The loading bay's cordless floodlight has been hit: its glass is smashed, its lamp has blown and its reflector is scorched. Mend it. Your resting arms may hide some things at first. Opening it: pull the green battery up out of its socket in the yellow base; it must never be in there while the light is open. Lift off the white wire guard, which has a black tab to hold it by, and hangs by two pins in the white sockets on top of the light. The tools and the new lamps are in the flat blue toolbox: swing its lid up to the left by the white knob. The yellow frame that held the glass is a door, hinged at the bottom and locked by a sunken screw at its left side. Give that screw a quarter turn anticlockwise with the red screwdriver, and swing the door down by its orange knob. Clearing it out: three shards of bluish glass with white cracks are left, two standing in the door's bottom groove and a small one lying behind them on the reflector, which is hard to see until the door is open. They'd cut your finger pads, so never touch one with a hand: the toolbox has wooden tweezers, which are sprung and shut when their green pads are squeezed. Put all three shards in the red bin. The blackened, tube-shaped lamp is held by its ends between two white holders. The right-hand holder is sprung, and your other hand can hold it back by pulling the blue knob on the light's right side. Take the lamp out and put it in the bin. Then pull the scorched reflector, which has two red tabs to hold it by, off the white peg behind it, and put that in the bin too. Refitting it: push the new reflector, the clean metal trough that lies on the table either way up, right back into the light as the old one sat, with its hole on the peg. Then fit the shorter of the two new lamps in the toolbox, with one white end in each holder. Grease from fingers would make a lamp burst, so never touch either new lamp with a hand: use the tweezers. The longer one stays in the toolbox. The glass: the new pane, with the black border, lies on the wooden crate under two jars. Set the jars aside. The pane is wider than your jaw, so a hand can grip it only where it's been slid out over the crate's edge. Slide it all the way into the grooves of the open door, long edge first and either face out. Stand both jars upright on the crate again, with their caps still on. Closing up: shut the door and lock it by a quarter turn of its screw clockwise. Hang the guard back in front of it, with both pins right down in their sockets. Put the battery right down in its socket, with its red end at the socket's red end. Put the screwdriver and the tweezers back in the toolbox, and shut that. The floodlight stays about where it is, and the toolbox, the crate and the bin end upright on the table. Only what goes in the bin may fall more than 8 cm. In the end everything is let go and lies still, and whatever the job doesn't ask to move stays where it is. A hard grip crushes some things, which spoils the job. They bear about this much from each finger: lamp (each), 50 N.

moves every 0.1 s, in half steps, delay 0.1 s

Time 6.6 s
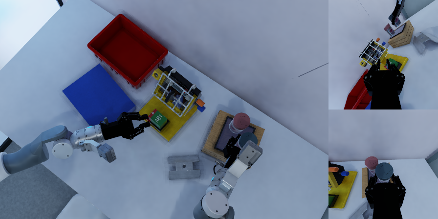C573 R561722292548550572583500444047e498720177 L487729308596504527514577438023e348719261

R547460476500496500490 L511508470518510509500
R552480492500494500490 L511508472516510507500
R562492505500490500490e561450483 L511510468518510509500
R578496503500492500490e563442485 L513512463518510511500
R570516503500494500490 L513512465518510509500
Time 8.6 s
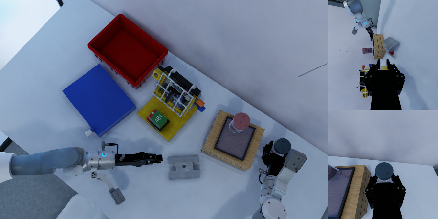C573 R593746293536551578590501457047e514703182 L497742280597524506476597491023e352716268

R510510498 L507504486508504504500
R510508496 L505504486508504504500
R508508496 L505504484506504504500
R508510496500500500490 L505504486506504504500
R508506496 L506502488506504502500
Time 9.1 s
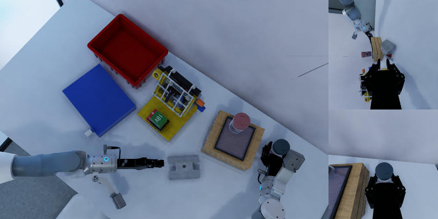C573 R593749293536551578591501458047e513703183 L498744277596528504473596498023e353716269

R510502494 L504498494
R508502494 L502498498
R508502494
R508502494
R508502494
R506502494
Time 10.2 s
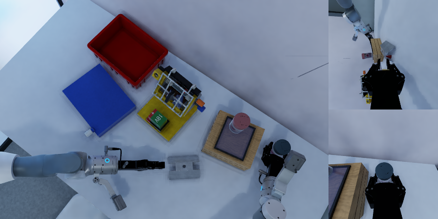C573 R594749293536550578590501457047e514702184 L498743276596528504472596499023e354716269

R500502498500502500516
R498502500500500500514
R500494504
R500492504
R500494504
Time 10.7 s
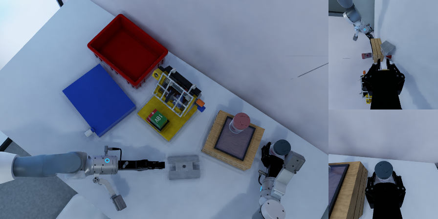C573 R594750292537551578590501457061e514702183 L498743276596528504472596499023e354716269

R500496502
hold
hold
R489484476
R478470453
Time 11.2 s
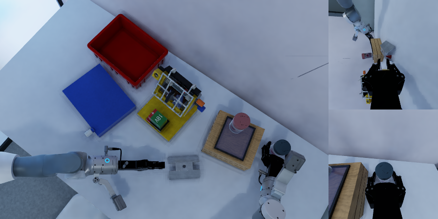C573 R594748292537550578590501457061e514703180 L498743276596528504472596499023e354716269

R472460449
R464454459
R469454473
R469454481500502500500
R466446489
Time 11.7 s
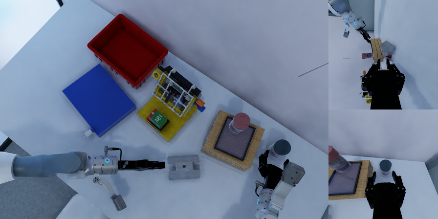C573 R587736282538551577590501456061e513708166 L498743276596528504472596499023e354716269

R464440495502502498500
R462442496500504498500
R454446496
R452446500502502500500
R446458504502504500500
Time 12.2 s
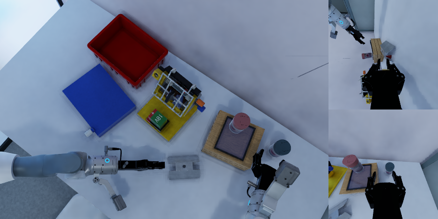C573 R577721281541550576588500453061e511711164 L498743276596528504472596499023e354716269

R434468509500506500500
R432474513
R433494525502504502500 L514510499
R435512533500508502500 L528522499
R433524537500506502500 L534524497
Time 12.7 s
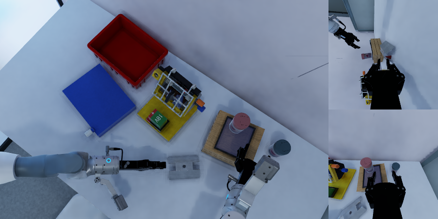C573 R563716285546550573584500447061e504717168 L501745276596527504473596500023e356716269

R448520538500504500500e477514525 L532516499
R461518536e489504520 L528508499
R473512533500502500500 L522502501
R479508527 L518502501
R481508521500502500500 L514502501
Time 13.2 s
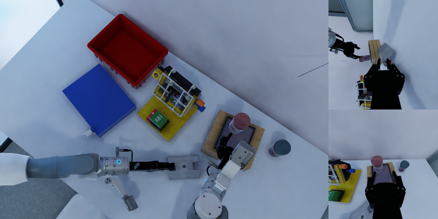C573 R554720293549550572583500444061e498720175 L507748276596528504472596499023e363718268

R489504516 L514502499
R489502516e506494508 L516502499
R493502514500502500500e508492508 L516500501
R495502514 L516500501
R493502514 L516500501
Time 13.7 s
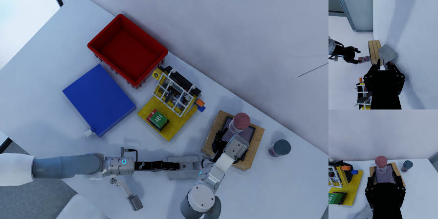C573 R552721296550550571582500442061e498720178 L511748276596527504473596499023e366718268

R490500512 L512500500
R494500506 L506500500
R498500504
hold
hold
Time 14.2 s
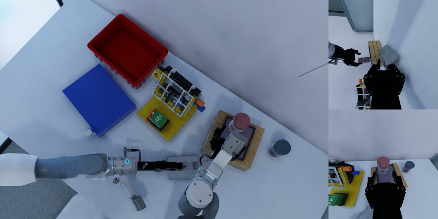C573 R551721298550550571582500442061e497720179 L512748276596527504473596499023e368719268

hold
hold
L500502500498500500477
L500502500498500500477
L500500502498500500488
L498504502500500502494
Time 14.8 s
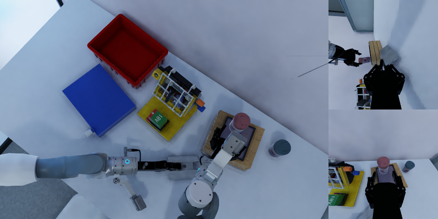C573 R551721298550550571582500442061e498719180 L513748276596527503473596499006e368719268

R509512516500502500500 L498504502500500502494
R519522533 L498504502500498500494
R522526537 L498478502
R523520531 L498458500
R515514521 L500456500
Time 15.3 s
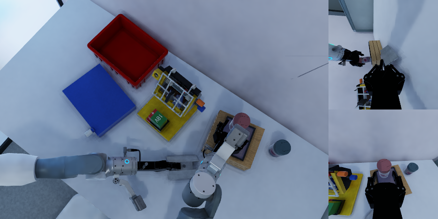C573 R555725305551550570581500442061e498717183 L512745276596528504472596498004e368718268

R511508514 L502458502
R506506510 L502460502
R506506508 L504456502
R504506506 L504464502
R504504506 L504468502
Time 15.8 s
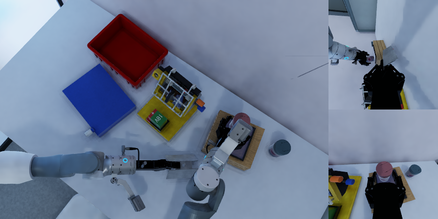C573 R557727307551550570581500442061e499716186 L512739276596529504471596499003e367717269

R502504506 L502470502
R502504506 L502472502
R502504504 L504472502
R504502504 L504472500
L504478500
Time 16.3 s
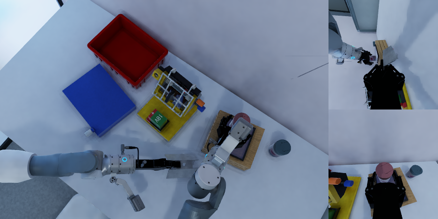C573 R558728308551550570581500442061e500715187 L512735276596529504471596499003e367717270

L502484502
L502488502
L502488502
L504486500
L504486500
L502490500
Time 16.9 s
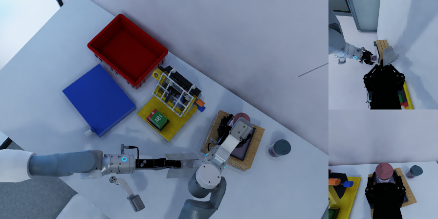C573 R558728308551550570581500442061e500715187 L512734276596528504472596499003e367716270

L502494500
hold
hold
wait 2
R500500500500500500460
R500500500500500500460
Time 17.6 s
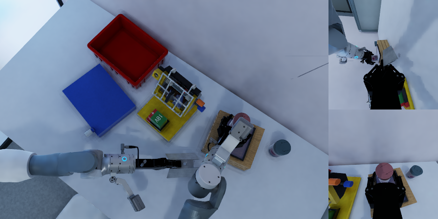C573 R558728308551550570581500442050e500715187 L512733276596527504473596499003e367716271

R500500500500500500460
R500500500500500500460
R500500500500500500460
R500500500500500500460
R500476500
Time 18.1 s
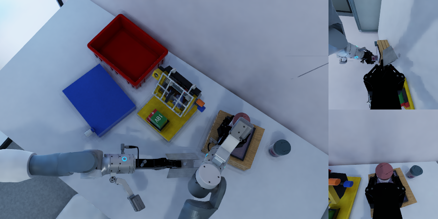C573 R558728308551550570581500442047e500715187 L512733276596527504473596499003e367716271

R500452500
R502458502
R502482500
hold
hold
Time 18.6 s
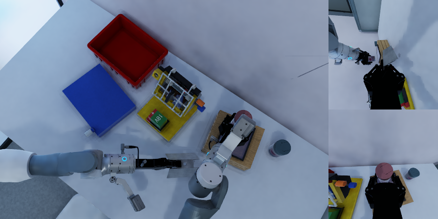C573 R558722308551550570581500442047e500714188 L512733276596527504473596499003e367717270

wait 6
L494498492500496508497
L487494485499492516497
L493490482456482508497
L500494488416470495497
L498502496402464492497
L498506494402464492497
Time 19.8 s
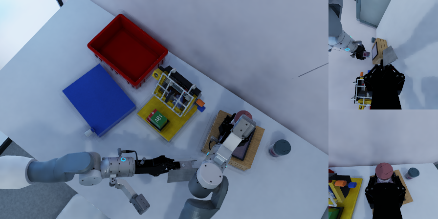C573 R558722308551550570581500442047e500714188 L511732275594534507474582448003e370722261

L498504496400464492497
L500504494400464492497
L500504496400464492497
L500502492400464492497
R517484481 L500502494406466492497
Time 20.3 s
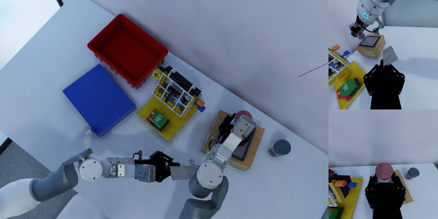C573 R558722308551550570581500442047e501714187 L511732275593535507505508400003e377729240

R535470463 L502500494412468492497e539502424
R537468466 L500502496438476495497e522498459
R533476463 L500504498448482496497
R534478453 L500500496440478494497
R546476442e534486453 L502500496434476495497
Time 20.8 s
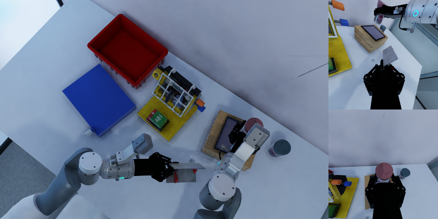C573 R566716299550550570581500442047e505712181 L511732274594534508526446420003e384730226

R529486465e527486467 L498506496462488500497e490502512
R529500463498500500490 L498504500464486497497
R530510455 L500504500446480496497
R546514438 L500504498434476497497e496500502
R527510463 L498506500462486500497e487504517
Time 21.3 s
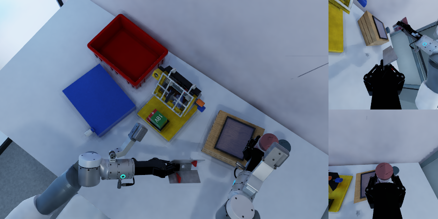C573 R575716287550551570582500442047e510711171 L511731274594534508534414462003e385729224

R523526471 L500506498466488497497
R523542471 L500504498446482496497
R534560457 L500504498434476495497e496500500
R521538473 L500504500464486497497e485504517
R519544481 L498524496492498504497
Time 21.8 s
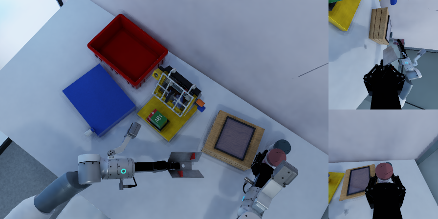C573 R581725279550551570581500442047e511711162 L511732274594534508534406503003e384730226

R521554485 L500536498
R525574479 L500542498500500506497e473504535
R513548487 L498530498e470504545
R510542492 L498534498502502506497
R512542496 L500540498502502504497
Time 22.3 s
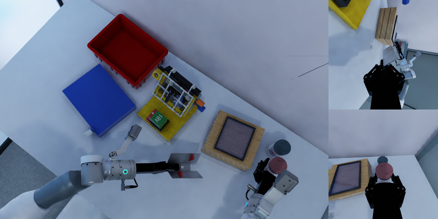C573 R585735276550550571581501442047e511711159 L511739274593537508537407504003e379730232

R510548492 L500544498500502506497e479500535
R506534496 L498532498e478498543
R502528500 L498524502
R500524502 L500522500502500504497
R498524502 L500520498e487496527
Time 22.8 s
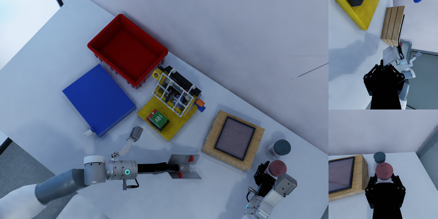C573 R587744275550551570581500442047e510712159 L511746274591540507540408504003e376730238

R498520502 L500516498e483496533
R498516500 L498514500
R498514502 L498514500
R498516502 L500514498
R496516502 L498518498e489496520
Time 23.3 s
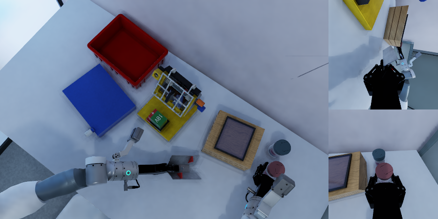C573 R587748275550551570581500442047e510713160 L511749274591540507540408504003e375730241

R498510502 L498512498e491496520
R496506504 L498508502
R498502504
R498502504
hold
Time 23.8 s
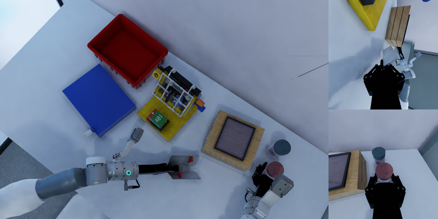C573 R587749275550551570581500442047e509713160 L511751274591541507540409503003e374729243

R496502502
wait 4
R500502500500500502526 L500500500500500500521
R500502500500500502526 L500500500500500500521
R500500500500500500523 L500500500500500500517
R502498500500500500507
hold
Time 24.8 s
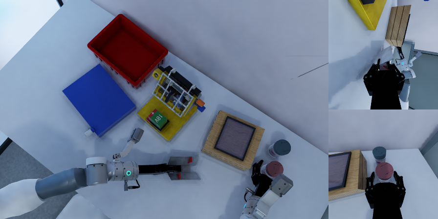C573 R587749275549551570582501442071e509713160 L511751274591541507540409503023e374729243

hold
hold
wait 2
L500502500498500510500
L498506500499500518500
R489484476 L504494498499500518500
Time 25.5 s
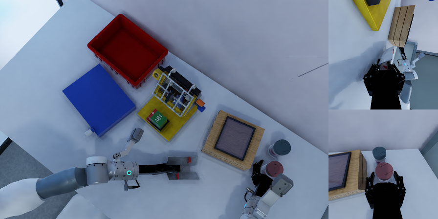C573 R587749275549551570582501442072e509713158 L510752274588548507547412504023e375729245

R476468455 L506494498499500518500e523488531
R480476457 L506492498498502512500e515488533
R470478461 L502496502500502512500
R460472458 L500502504501500516500
R458468456 L504498500501500514500
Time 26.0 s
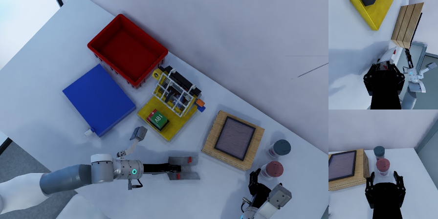C573 R580741265549551570581501442072e508713148 L510753274579560506560420505023e380726250

R447474466496500500500 L502496498498500512500e515486527
R437476477 L496498496499500514500e511486532
R429474487498500502500 L490500504501500516500
R454486490 L496498502500500508500
R450488502 L490496498500500506500
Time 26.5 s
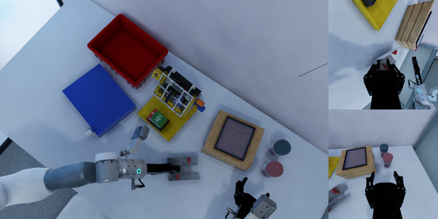C573 R567735260549553569581501442072e503715141 L509753274572569506569428505023e383724255

R440490506498500500500 L480498497498500510500e495490526
R424486511498500502500 L476494497498500512500e493486532
R448492508 L484496505502502508500
R449496518 L478478501
R441500524 L464466497
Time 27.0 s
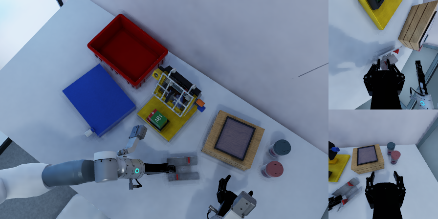C573 R554732261550554567580500441072e498720143 L504752273567574505574433505023e381722260

R427500533500500500500 L458458500e467492525
R453498524 L472474499e475490527
R451496526502502502500 L462486512510502500500
R445496526 L445490514516504497500
R425498537e477518533 L431494517518504497500
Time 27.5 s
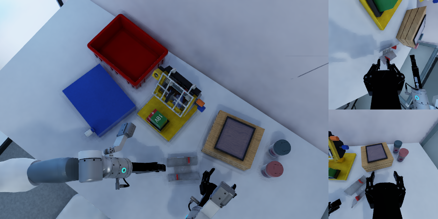C573 R540732268551555566579500439072e492725149 L494745275568573508573431501023e372721264

R453498524e495506520 L450498512512502498500
R453496526502500500500 L450502510512504498500e437486515
R445494528 L438502509516506495500e419480515
R425496537502502500500 L422506511520504497500
R451496524 L446506506512502500500
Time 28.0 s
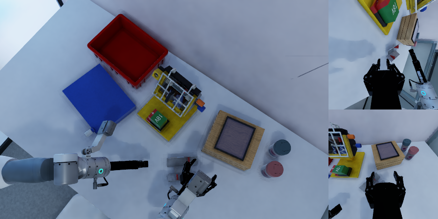C573 R527732274553554565578499438072e486728156 L479744278572568516570429488023e354717266

R449498526e487506529 L448506502510504500500
R445498528500502500500e481506535 L438500507514506497500
R429498537 L422504507518504497500
R453498526 L448506504512502500500
R457500530500502502500 L448508500510504500500
